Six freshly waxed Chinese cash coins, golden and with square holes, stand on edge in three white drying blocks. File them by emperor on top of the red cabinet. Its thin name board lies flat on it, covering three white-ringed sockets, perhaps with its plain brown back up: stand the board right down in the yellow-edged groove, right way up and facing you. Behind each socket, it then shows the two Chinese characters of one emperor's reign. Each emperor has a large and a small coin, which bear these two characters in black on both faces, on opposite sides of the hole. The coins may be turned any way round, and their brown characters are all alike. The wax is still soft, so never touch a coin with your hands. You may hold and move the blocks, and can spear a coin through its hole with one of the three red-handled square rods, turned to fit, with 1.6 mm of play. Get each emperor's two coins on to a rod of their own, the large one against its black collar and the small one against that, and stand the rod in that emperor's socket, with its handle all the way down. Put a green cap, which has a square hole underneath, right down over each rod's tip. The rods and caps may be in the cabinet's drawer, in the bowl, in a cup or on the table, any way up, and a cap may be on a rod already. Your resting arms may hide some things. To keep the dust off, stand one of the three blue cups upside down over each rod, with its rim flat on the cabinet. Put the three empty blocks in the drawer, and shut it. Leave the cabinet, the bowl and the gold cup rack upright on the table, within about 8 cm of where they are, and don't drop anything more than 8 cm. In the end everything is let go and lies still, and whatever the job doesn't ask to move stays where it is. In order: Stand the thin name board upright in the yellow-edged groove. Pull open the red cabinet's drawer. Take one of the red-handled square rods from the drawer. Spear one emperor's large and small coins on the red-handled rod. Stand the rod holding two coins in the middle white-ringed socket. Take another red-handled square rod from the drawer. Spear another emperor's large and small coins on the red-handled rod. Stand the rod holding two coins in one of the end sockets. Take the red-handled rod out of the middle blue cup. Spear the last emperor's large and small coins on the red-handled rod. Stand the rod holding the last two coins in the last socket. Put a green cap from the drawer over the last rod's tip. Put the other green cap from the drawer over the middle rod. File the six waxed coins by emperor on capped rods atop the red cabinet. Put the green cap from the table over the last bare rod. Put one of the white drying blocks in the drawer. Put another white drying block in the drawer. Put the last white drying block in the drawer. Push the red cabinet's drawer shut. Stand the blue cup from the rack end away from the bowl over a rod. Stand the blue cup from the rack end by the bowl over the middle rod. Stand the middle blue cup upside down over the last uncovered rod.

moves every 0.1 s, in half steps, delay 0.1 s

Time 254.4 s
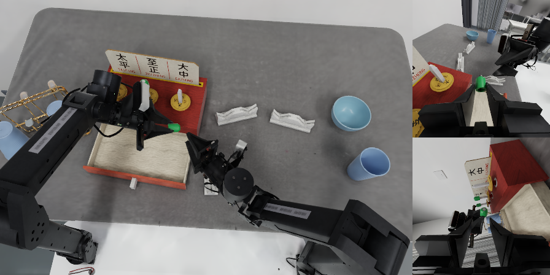C567 R491675324435508576491598482037 L481678332585552502512484402022

hold
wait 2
R487508513502496502500
R477514523504492504500
R475514522504492506500
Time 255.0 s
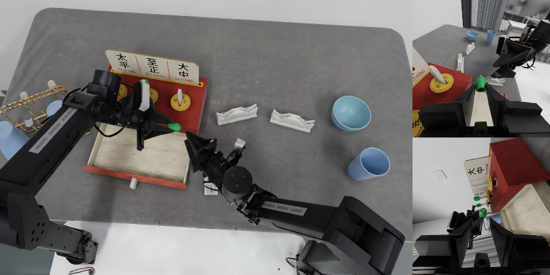C567 R489678327433506574490598483037 L482678332586552502512484402022

R485502511504494504500
R489498511
R487498513
R485504513
